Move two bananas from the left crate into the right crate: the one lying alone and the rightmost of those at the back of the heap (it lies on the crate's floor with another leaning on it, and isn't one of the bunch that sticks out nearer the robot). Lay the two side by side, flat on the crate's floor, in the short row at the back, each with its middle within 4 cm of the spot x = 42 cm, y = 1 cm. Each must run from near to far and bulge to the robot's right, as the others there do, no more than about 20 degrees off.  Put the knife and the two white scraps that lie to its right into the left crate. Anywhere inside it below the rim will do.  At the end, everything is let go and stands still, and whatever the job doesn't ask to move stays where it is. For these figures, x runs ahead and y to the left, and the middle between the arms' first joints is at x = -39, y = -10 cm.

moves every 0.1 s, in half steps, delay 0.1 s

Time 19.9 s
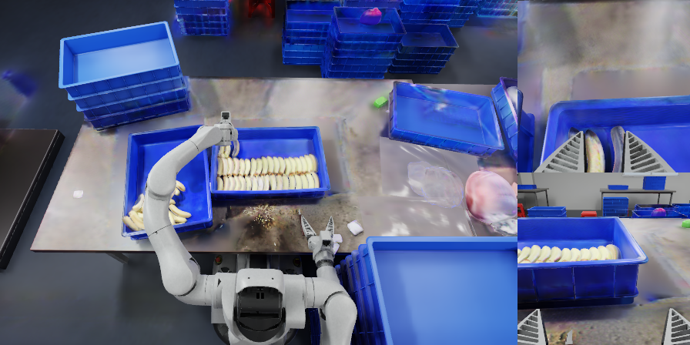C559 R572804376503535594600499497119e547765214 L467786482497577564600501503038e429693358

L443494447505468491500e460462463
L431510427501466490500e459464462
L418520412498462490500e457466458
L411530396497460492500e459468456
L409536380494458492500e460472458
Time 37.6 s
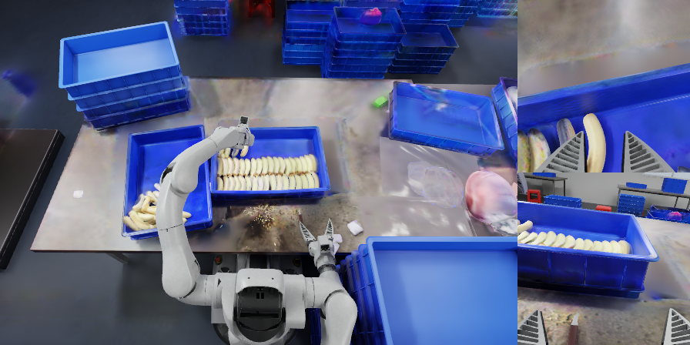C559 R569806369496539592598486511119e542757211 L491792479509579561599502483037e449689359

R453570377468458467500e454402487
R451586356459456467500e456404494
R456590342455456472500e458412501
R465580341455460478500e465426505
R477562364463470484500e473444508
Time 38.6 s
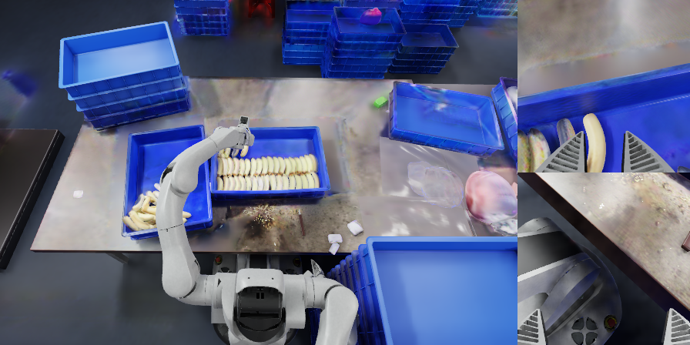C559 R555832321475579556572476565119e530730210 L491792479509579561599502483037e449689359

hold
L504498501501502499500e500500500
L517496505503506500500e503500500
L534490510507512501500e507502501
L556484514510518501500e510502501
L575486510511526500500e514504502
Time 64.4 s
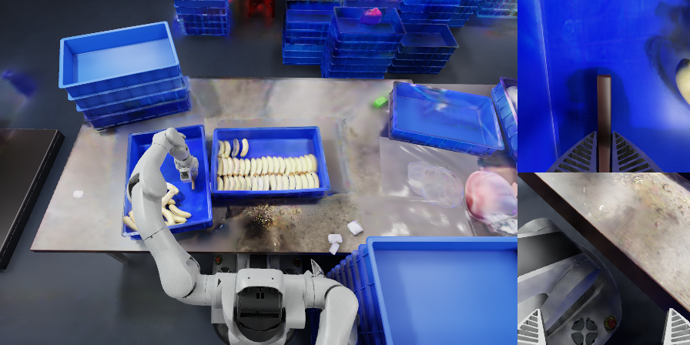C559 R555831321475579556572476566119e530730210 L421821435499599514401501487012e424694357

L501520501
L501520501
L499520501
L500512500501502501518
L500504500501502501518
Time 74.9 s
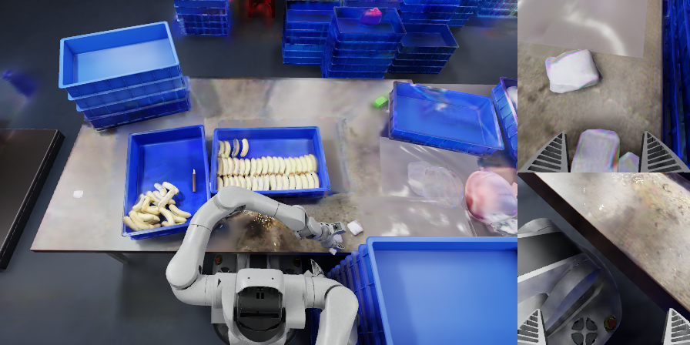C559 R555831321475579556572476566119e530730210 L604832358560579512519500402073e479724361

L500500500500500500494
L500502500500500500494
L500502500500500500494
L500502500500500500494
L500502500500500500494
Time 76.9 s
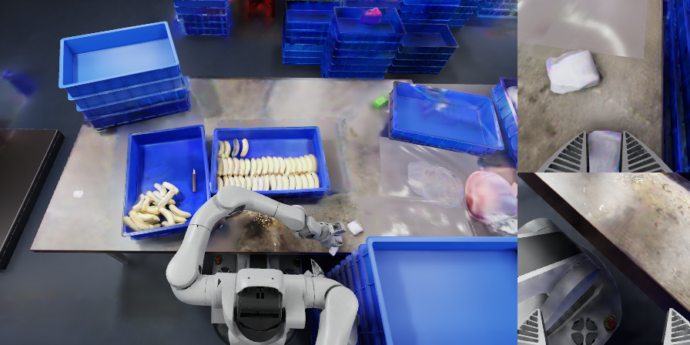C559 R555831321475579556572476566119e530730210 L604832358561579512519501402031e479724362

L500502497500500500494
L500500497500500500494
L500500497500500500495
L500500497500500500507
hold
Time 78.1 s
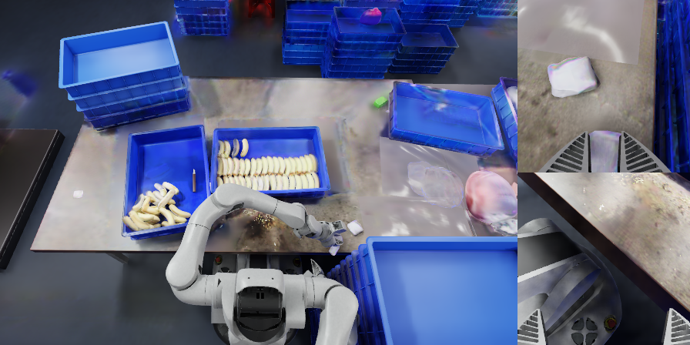C559 R555831321475579556572476566119e530730210 L602825357560579511518499402029e475719362

L428418559
L423422562
L422424564
L423422562
L423422562
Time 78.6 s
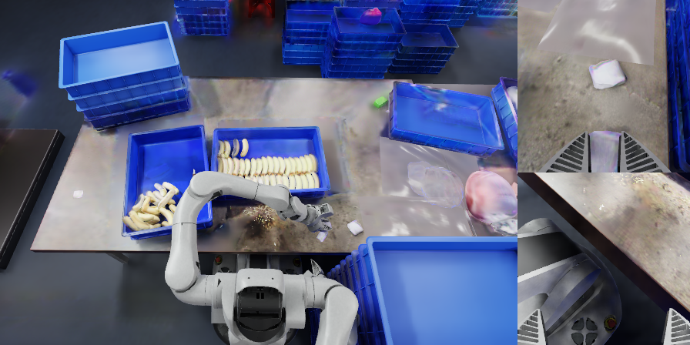C559 R555831321475579556572476566119e530730210 L585807368560579511518500402029e456707365

L421422561
L434432553
L445442547
L470464529
L489482517
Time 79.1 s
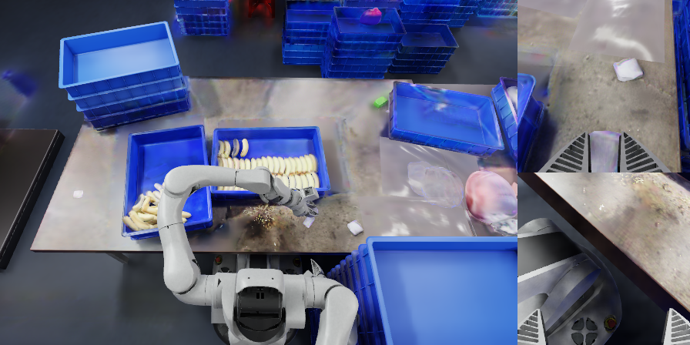C559 R555831321475579556572476566119e530730210 L569793379560579511519499402029e440698363

L499492507
L502492507
L503492506
L502494504
L502496504
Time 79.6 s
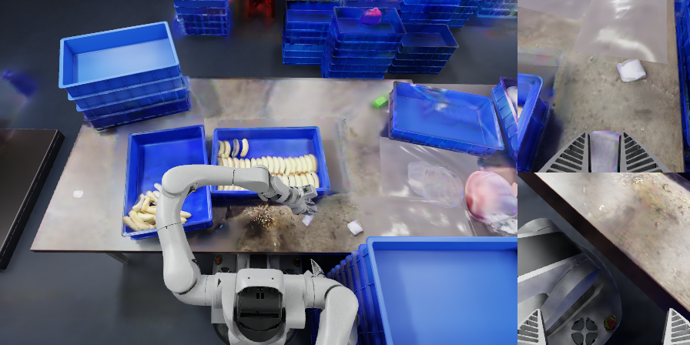C559 R555831321475579556572476566119e530730210 L568791380560579511519500402029e438697362

hold
hold
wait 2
L485504525499496501500e494498497
L444510593502480504500e474492492
L376514683504458507500e448484482
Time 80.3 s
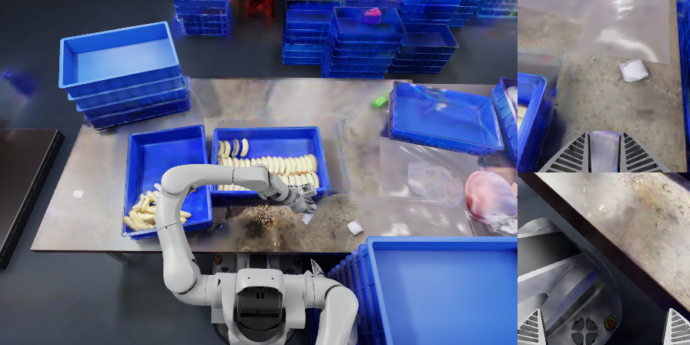C559 R555831321475579556572476566119e530730210 L566792384559579513521500402029e437696361

L300508756507438507500e421478470
L359494675506456503500e444484478
L313484683506450500500e434484468
L202490723504428501500e408486452
L268482669506444500500e429490461
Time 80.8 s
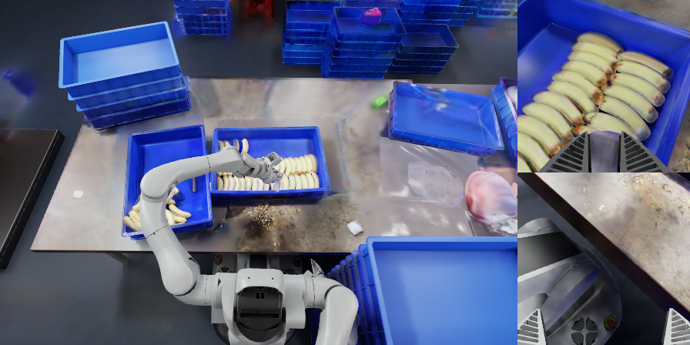C559 R555831321475579556572476566119e530730210 L521796432543582538560505420029e423693356

L243474638507444496500e426494453
L144490630505428494500e407502435
L230484593506444497500e432502450
L247484551504448493500e439508448
L192512519501440490500e430518437
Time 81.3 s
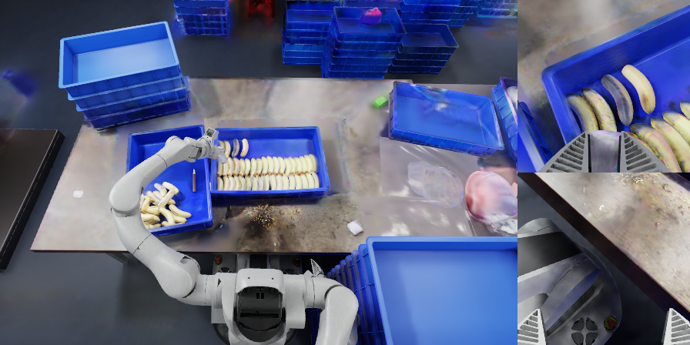C559 R555831321475579556572476566119e530730210 L452794463519580557591507460029e404693343

L273510509501456493500e447516451
L324504492504464493500e457516458
L325522474501464493500e460518458
L353520473500470494500e468518464
L443500494501488496500e487508485
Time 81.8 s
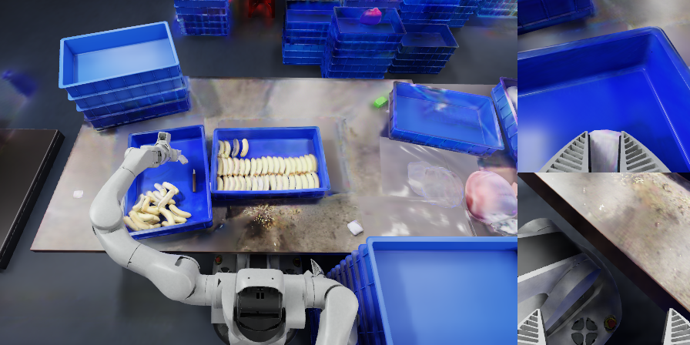C559 R555831321475579556572476566119e530730210 L398799461501579561600502496029e392696333

L487500499
hold
L500506497
L500506497
L500506497
L500504497
hold
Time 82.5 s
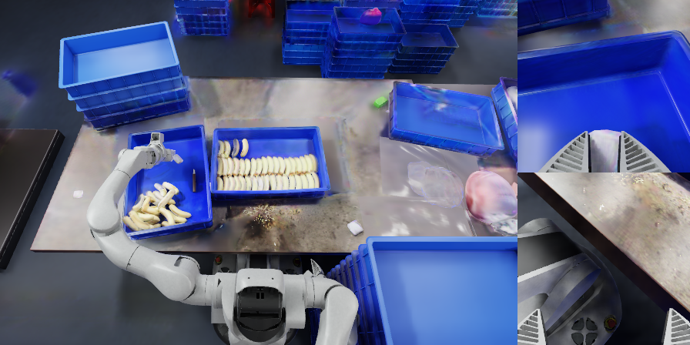C559 R555831321475579556572476566119e530730210 L393799461500579561600501499029e391697331

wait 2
L501514501
L500526503
L502530504
L502530504
L499528504
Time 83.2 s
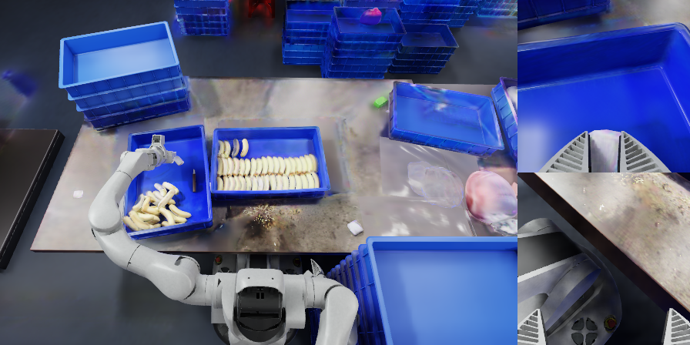C559 R555831321475579556572476566119e530730210 L393803461500579561600500499029e391699333

L499530504
L497530506
L499530504
L499530504
L500532506
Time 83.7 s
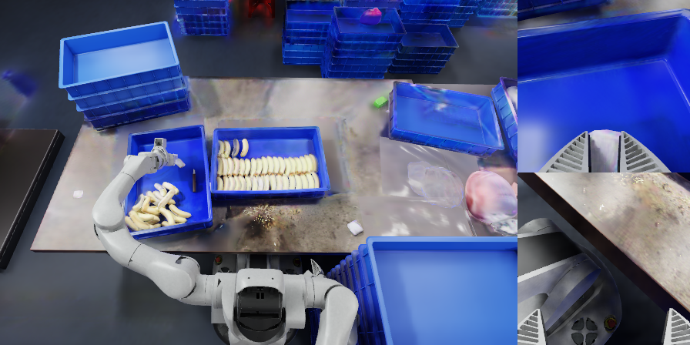C559 R555831321475579556572476566119e530730210 L393811462500579561600500499029e392702335

L500532506
L499532504
L499520504
L499520504
L500522506
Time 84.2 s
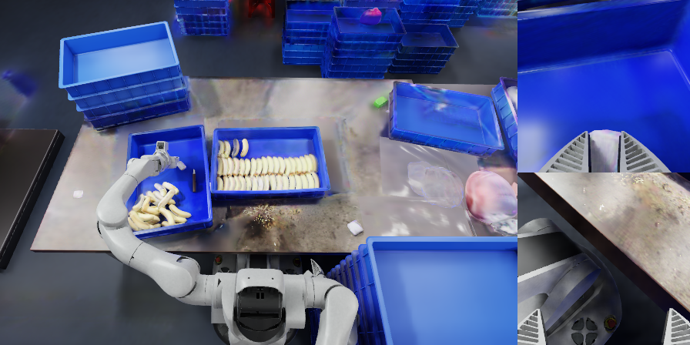C559 R555831321475579556572476566119e530730210 L393817462500579561600501499028e393704338

L499528504
L499530504
L499520504
L500516503
L500516506
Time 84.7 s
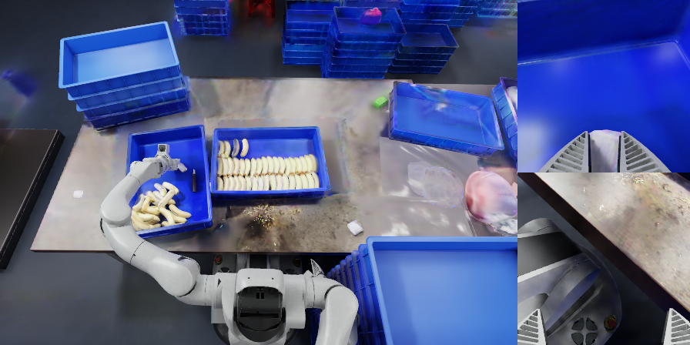C559 R555831321475579556572476566119e530730210 L393823463500579561600501499028e394707340

L502518504
L502516504
L502508504501500499528
L502500504501500499528
L502498504501500499518
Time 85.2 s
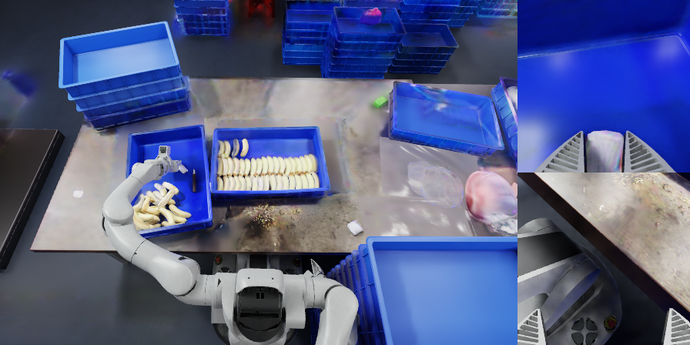C559 R555831321475579556572476566119e530730210 L393827463500579561600501499045e395709342

L500496503
L499496504
L499496504
L500496503
L503466500
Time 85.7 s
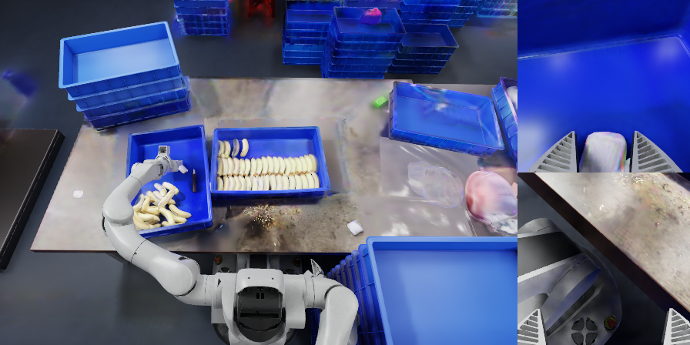C559 R555831321475579556572476566119e530730210 L393827463501579561600500499055e394708341

L503432500
L525406493502506504540
L549398483502514504540
L571404473503522506533
L577414468503524506514
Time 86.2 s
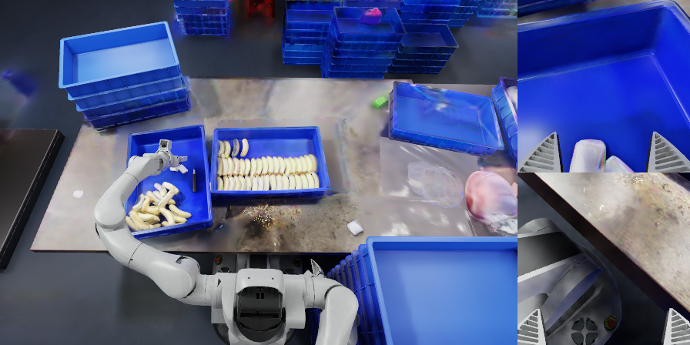C559 R555831321475579556572476566119e530730210 L400810461503579561600502492093e392701335

L585420464502524507507
L585420464502524507500e497458465
L585420464502526507500
L587414469504526507500
L587416466503526508500
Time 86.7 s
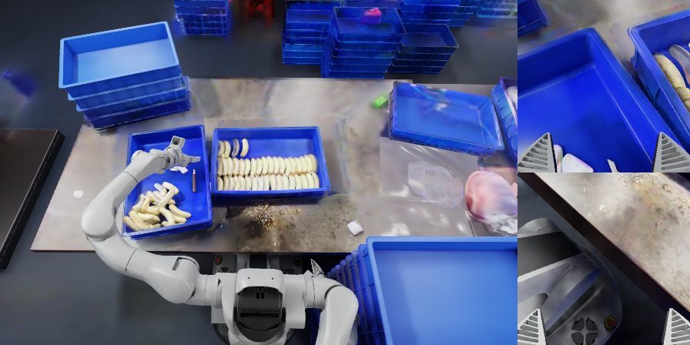C559 R555831321475579556572476566119e530730210 L421793451512579560595508471102e390692326

L586420463503526508500
L586422463503526508500
L586424463502526507500
L585424462502526507500
L586426460500526508500
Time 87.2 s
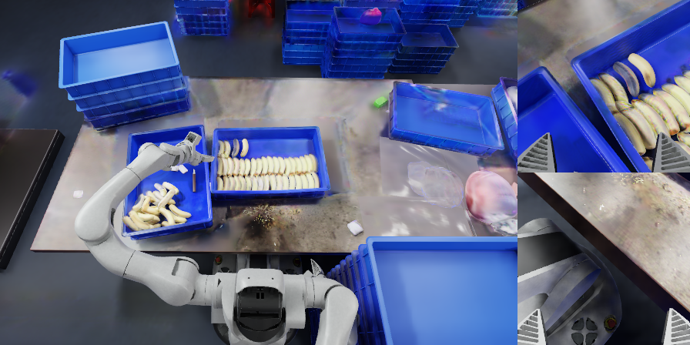C559 R555831321475579556572476566119e530730210 L442774443520579558586514451102e392684321

L574436465502522507500e528454491
L560448471500518506500
L533468485500510503500
L511488494
hold
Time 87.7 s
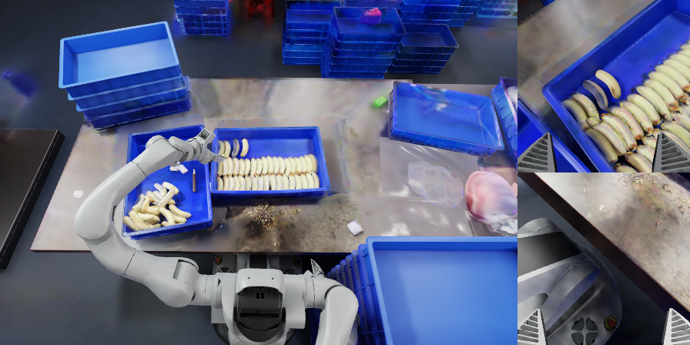C559 R555831321475579556572476566119e530730210 L457762437525579555577518439102e397675319

hold
L509502503500502503500e506496505
L533514514504506507500e521492525
L575534529508514512500e541490552
L630558531510522515500e567492581
L682590519510530515500e589502604
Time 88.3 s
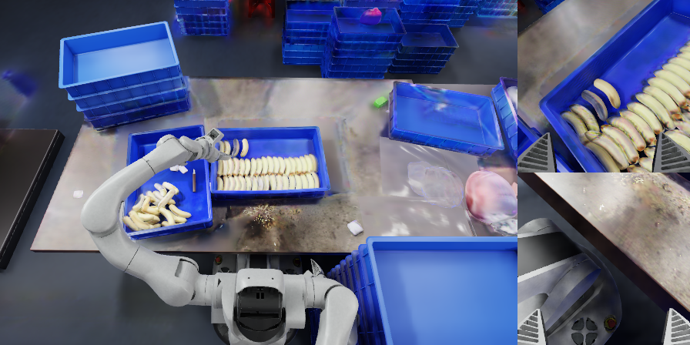C559 R555831321475579556572476566119e530730210 L467764441524577558572526436102e403674326

L739620487509536511500e609522621
L787640439504542501500e625546627
L686604438499528499500e581538581
L699608401494526492500e586554575
L768604350495532482500e612580585
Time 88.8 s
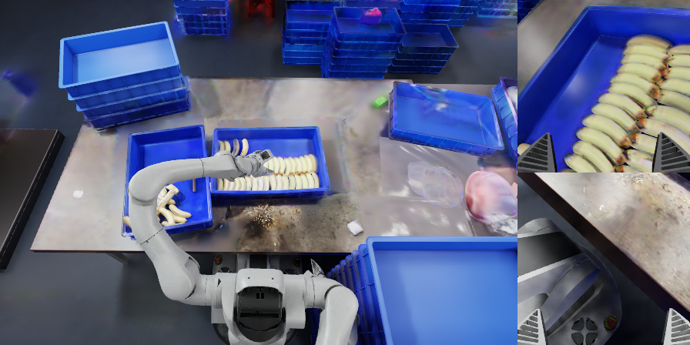C559 R555831321475579556572476566119e530730210 L519785436537574557552534422102e426680349

L699592366491526486500e584564562
L684582335484524482500e582574549
L722556291483522471500e601592547
L660548329484518479500e576570533
L628532327481516482500e567568522
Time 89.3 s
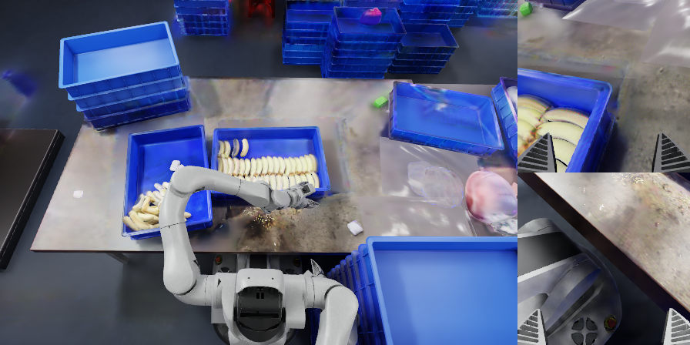C559 R555831321475579556572476566119e530730210 L573801398561568541539520410102e448697363

L638502320479512475500e570574516
L626500309476512475500e570576510
L573500374483506486500e545550504
L529502442491502495500e520522502
L505504483
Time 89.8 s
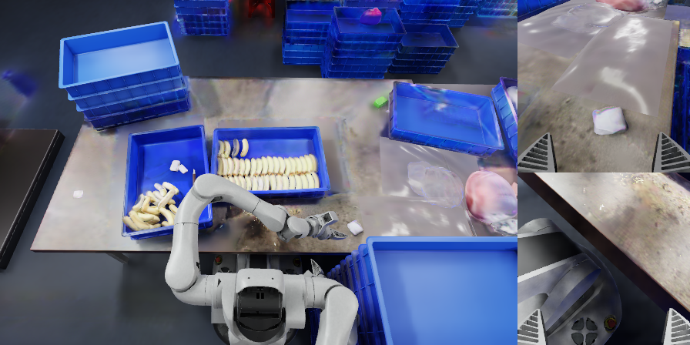C559 R555831321475579556572476566119e530730210 L598801364574562527534501406102e461711366

L499504499
hold
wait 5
L509508503501500499500
L516518504503498494500
L520522505503496494500
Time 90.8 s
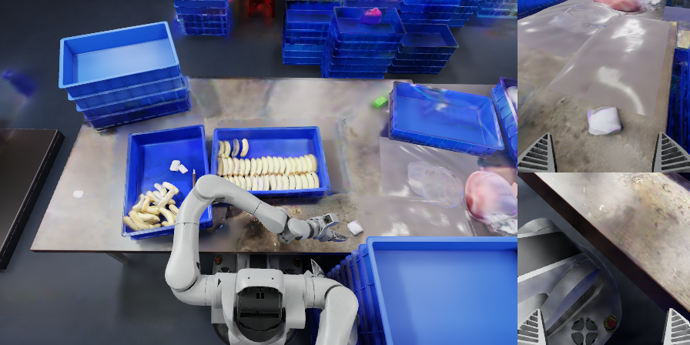C559 R555831321475579556572476566119e530730210 L599802363575561527534501406103e462713366

L521522503501496493500
L523520505501498493500
L519522504503498494500
L520520505503498494500
L521520503501498493500e524520495
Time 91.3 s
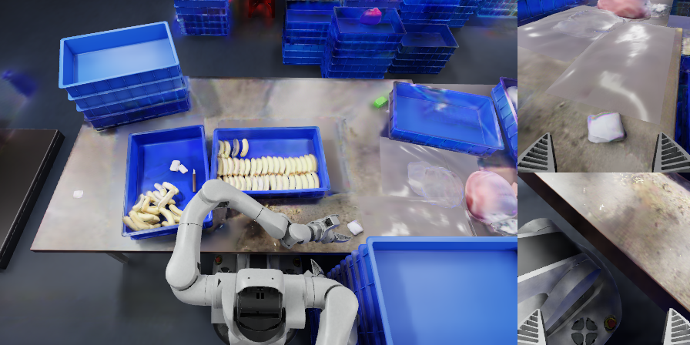C559 R555831321475579556572476566119e530730210 L604808365577556531536501407103e466720366

L523522505501496493500e524520495
L524518503503498494500
L521520503503498494500
L521520506503498494500
L521522503501496493500
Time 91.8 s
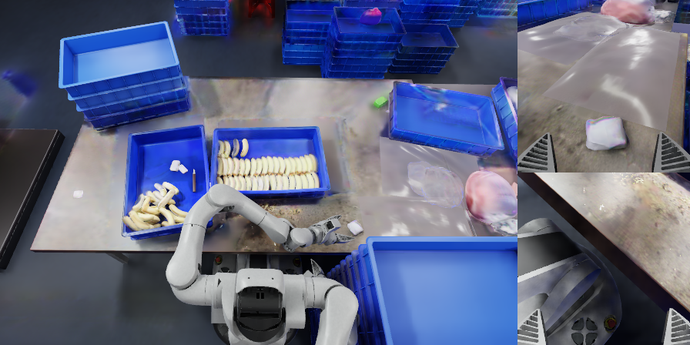C559 R555831321475579556572476566119e530730210 L609813366579551534538501408103e471726364

L521522503503496491500
L513514501
L514514502
L520516508501498496500
L521520506503498494500
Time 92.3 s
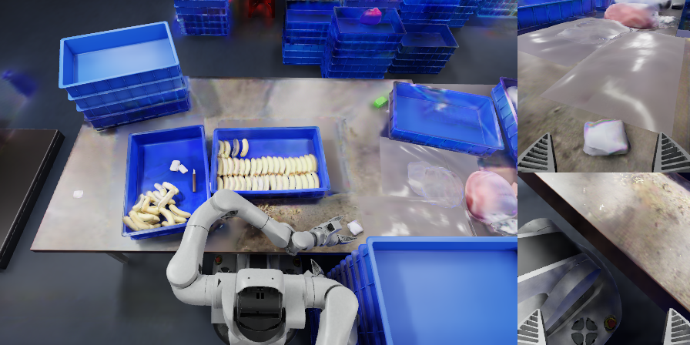C559 R555831321475579556572476566119e530730210 L613817368580547536541501409103e475733363

L521522503503498494500
L524520503
L523520502501498496500
L521518503503498494500e504544490
L517518502e501546490
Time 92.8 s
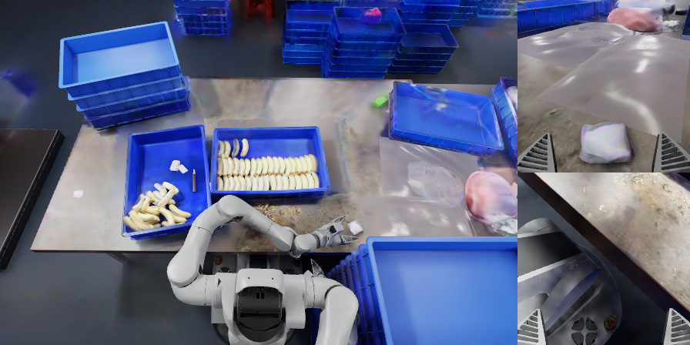C559 R555831321475579556572476566119e530730210 L618822369582543539542501409103e479740360

L511522502500498497500
L510518507
L513512504
L514508505
L513508504
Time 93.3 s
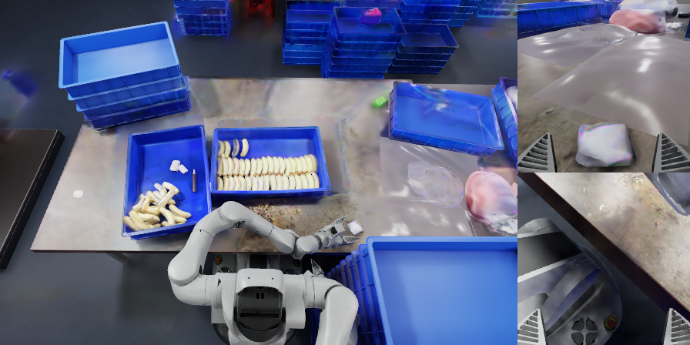C559 R555831321475579556572476566119e530730210 L621826370582541540544501410103e480747358

L511508502e497522494
L511506502e493524496
L506514503
L504512504
L506506505
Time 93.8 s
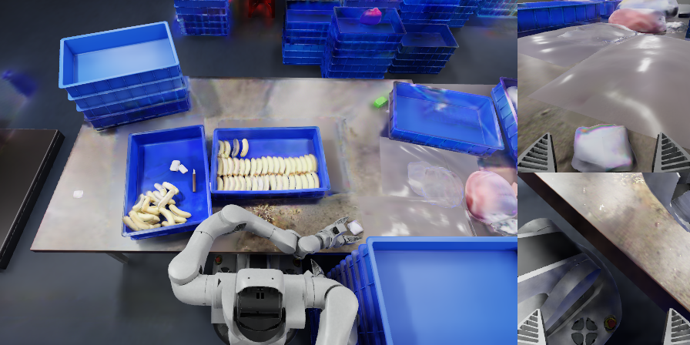C559 R555831321475579556572476566119e530730210 L623828371582541540544501410103e480751356

L507506504
L509506503e496518496
L507506501e494520495
L501512501
L502508504
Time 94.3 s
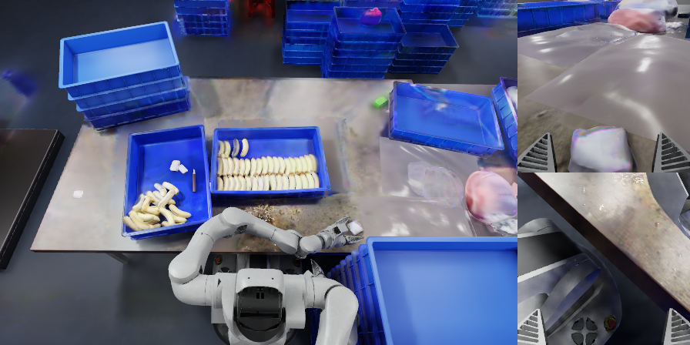C559 R555831321475579556572476566119e530730210 L625829371582541540543501410103e481754355

L506504505
L509504503
L509504503e497516494
L507504501e494518495
L500510500
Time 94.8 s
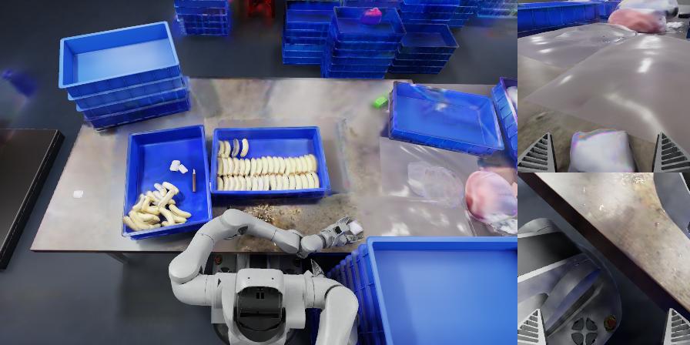C559 R555831321475579556572476566119e530730210 L627829372582540540543501410103e481755354

L499506501
L499502504
L499502504
hold
hold
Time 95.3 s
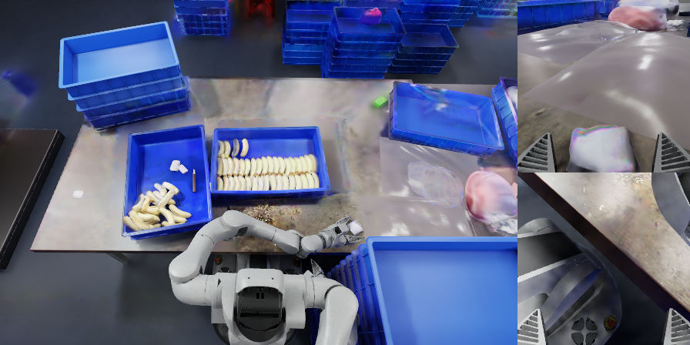C559 R555831321475579556572476566119e530730210 L626830372582541540543501410103e481757354

hold
L500502503
L500504503
L499506501
L499506501
L499504501499500499495
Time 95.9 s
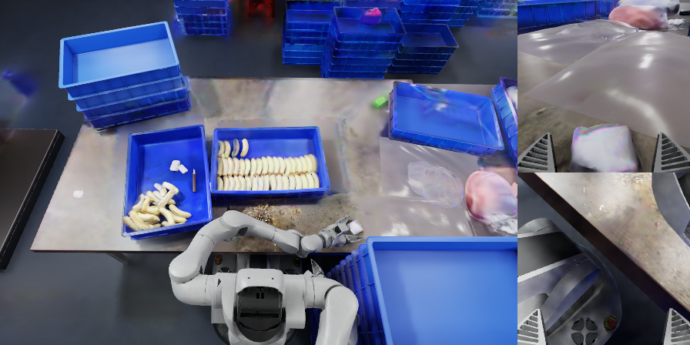C559 R555831321475579556572476566119e530730210 L626831373582541540543501410103e481757354

L499502501499500499495e493510499
L500500500500500500494
L500504497500500500494
L501500499500500500495
L500500500500500500494
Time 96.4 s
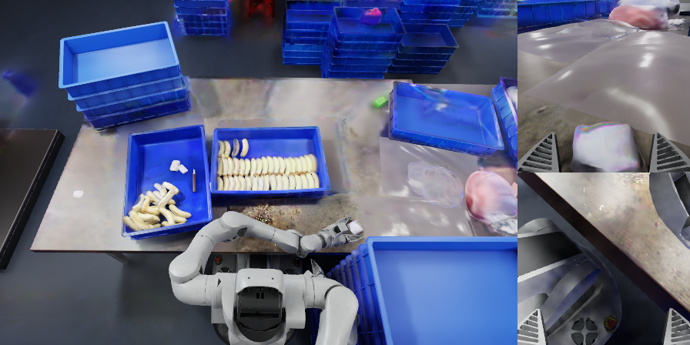C559 R555831321475579556572476566119e530730210 L626831373582541540543501410093e480758354

L500500500500500500494
L500500500500500500494
L500500500500500500494
L500500500500500500494
L500500500500500500494
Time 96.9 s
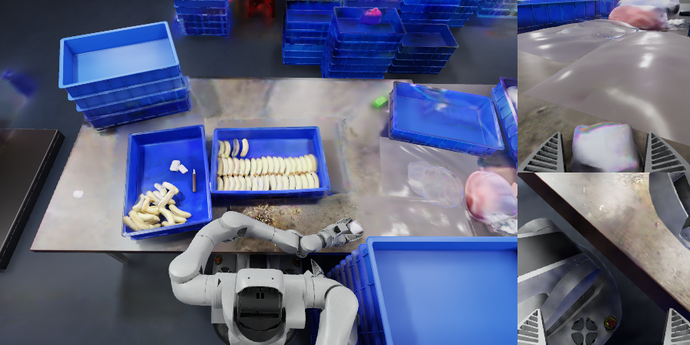C559 R555831321475579556572476566119e530730210 L626831373582541540543500410082e480758354

L500500500500500500494
L500500500500500500494
L500500500500500500494
L500500500500500500494
L500500500500500500494
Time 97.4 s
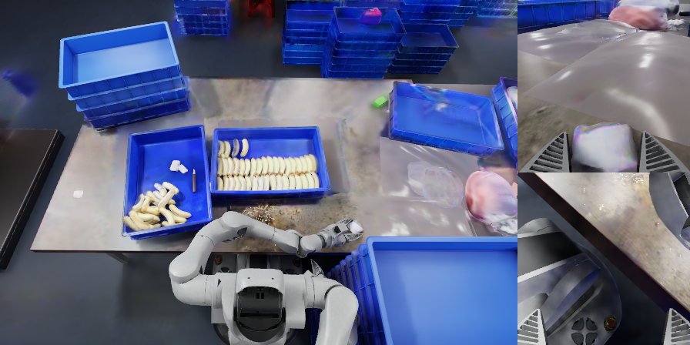C559 R555831321475579556572476566119e530730210 L626831373582541540543500410070e480758354

L500500500500500500494
L500500500500500500494
L500500500500500500494
L500500500500500500494
L500500500500500500494
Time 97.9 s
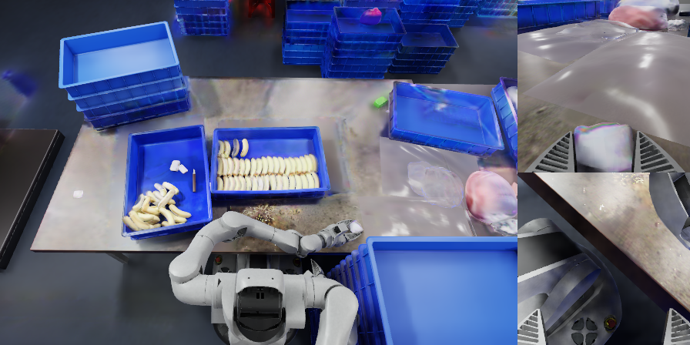C559 R555831321475579556572476566119e530730210 L626831373582541540543500410058e480758354

L500500500500500500494
L500500500500500500494
L500500500500500500494
L499500501500500500494
L500500500500500500495
